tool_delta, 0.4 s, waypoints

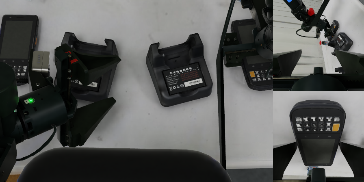R 225 827 563, -6 91 41, -99 0 -14, 84. L -40 650 390, 81 23 54, -11 97 -23, 84. Camera 849, 0 87 50, 100 0 0

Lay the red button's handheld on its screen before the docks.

R499500500500500500447 L500500500500500500500
